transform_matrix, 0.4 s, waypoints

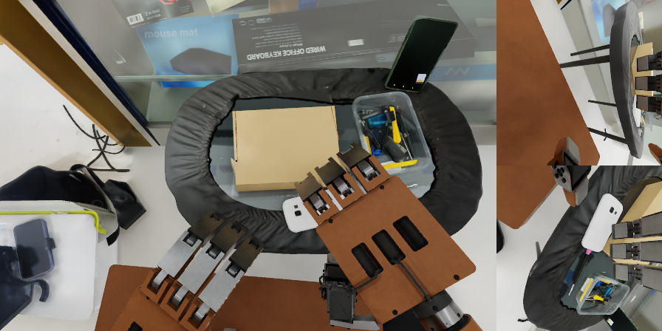R 353 -165 61, -1 -23 -97, -96 28 -5, 70, tips -132 -44 138, -171 -125 132, -148 -154 131, -124 -180 117. L 229 20 -16, 14 -25 -96, 96 26 8, 121, tips -132 38 143, -216 178 107, -191 209 105, -161 232 94. Camera 274 -41 565, 36 6 -93, 8 -100 -4
right matrix: -0.290 -0.957 -0.012 0.353 -0.932 0.285 -0.226 -0.165 0.219 -0.055 -0.974 0.061; gripper: 0.070; thumb: -0.132 -0.044 0.138; index: -0.171 -0.125 0.132; middle: -0.148 -0.154 0.131; ring: -0.124 -0.180 0.117
left matrix: -0.228 0.963 0.143 0.229 0.934 0.258 -0.246 0.020 -0.273 0.078 -0.959 -0.016; gripper: 0.121; thumb: -0.132 0.038 0.143; index: -0.216 0.178 0.107; middle: -0.191 0.209 0.105; ring: -0.161 0.232 0.094

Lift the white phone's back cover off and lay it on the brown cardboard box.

right matrix: -0.288 -0.957 -0.011 0.353 -0.931 0.283 -0.228 -0.165 0.222 -0.056 -0.973 0.057; gripper: 0.069; thumb: -0.132 -0.044 0.139; index: -0.172 -0.125 0.132; middle: -0.148 -0.154 0.130; ring: -0.125 -0.180 0.117
left matrix: -0.228 0.963 0.143 0.229 0.934 0.258 -0.246 0.020 -0.274 0.078 -0.959 -0.016; thumb: -0.131 0.038 0.143; index: -0.216 0.177 0.107; middle: -0.191 0.209 0.106; ring: -0.160 0.232 0.095
